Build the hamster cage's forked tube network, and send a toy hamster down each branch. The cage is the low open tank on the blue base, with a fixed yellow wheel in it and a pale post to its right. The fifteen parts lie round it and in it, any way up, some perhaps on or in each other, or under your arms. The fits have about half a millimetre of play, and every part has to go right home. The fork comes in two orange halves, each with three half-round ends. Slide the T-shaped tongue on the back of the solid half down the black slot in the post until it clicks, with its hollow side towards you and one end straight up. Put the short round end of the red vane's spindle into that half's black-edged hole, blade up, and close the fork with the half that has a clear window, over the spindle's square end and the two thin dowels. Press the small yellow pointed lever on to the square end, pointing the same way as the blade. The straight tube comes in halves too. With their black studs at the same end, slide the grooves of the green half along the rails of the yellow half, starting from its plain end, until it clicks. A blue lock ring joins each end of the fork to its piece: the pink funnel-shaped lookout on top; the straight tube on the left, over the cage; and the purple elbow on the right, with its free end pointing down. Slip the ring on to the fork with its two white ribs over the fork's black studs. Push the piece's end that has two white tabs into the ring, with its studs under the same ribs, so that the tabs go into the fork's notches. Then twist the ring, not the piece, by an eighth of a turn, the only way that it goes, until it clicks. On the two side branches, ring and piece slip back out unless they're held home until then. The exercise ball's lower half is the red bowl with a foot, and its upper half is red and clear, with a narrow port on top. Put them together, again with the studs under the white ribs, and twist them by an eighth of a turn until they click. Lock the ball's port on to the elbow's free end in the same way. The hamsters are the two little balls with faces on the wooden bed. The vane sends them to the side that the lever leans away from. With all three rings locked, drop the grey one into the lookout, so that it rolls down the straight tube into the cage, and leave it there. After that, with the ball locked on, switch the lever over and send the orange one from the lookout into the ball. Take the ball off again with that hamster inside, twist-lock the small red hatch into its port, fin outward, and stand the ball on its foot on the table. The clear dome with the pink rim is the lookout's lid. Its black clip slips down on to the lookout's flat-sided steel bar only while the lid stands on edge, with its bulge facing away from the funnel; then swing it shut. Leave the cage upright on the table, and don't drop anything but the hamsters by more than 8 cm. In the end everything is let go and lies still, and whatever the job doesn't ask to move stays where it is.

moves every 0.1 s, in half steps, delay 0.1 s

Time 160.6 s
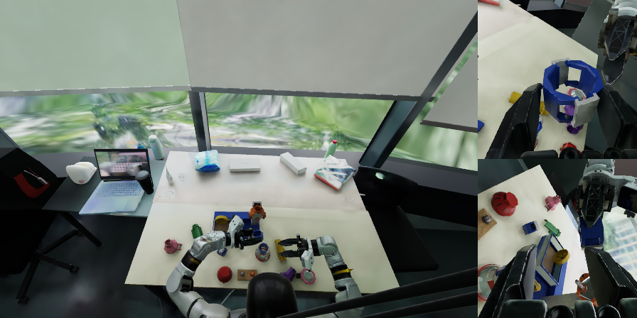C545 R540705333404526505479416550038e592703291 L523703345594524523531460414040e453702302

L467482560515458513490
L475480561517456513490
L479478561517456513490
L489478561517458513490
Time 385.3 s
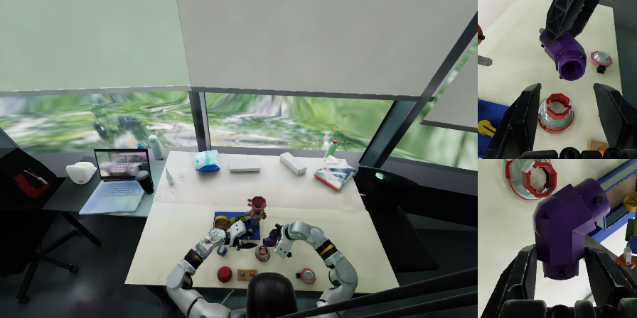C545 R540721353460587528418452532036e585684305 L521716346592538512518487403041e453700304

R496486504 L504496498
R496488502 L504498498
R494488502
R494488502
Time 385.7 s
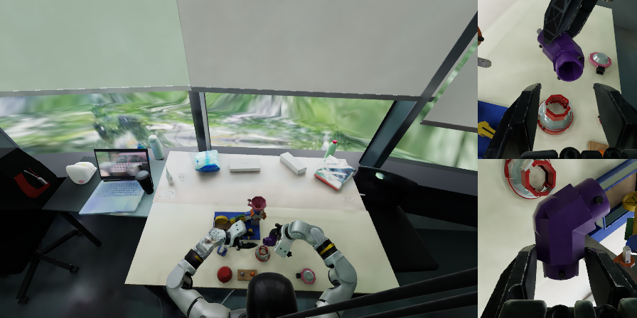C545 R541721353460587528418452532036e585684305 L522716346592537512518486403041e454701304

R496488502
R496488502
R496488504
R496488504
R496488502
R494488502
R494488502
R496488502
R496488502
R496488504
R496488502
R496488502
R494488502
R496488504
R496488504
R496488502
R494488502
R494488502
R496488502
R494488502
R496488502
R496488504
R496488502
R496488502 L516510501502496496500
R494488502 L528518501502494492500
R496488502 L532520498502494492500
R496488502 L518512501
R496488504 L516512503
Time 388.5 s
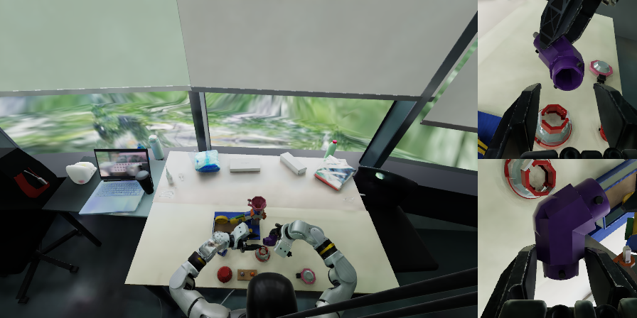C545 R541721353460587528418452532036e585684305 L526718346594532514520485403041e455704304

R496488504 L516512503
R496488502 L516512503
R494488502 L512510505
R494488502 L512510505
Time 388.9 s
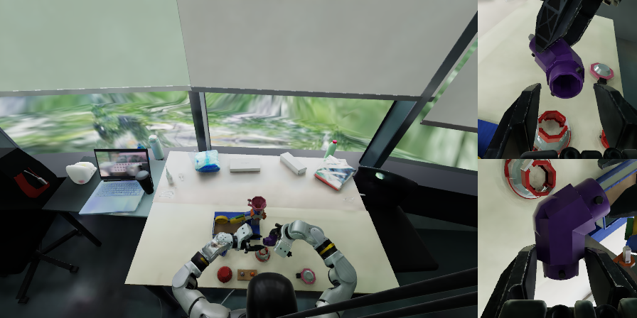C545 R541721353460587528418452532036e585684305 L530719346594532514520485403041e457706305

R496488504 L512510507
R496488502 L512510505
R496488502 L510510506
R494488502 L506510504
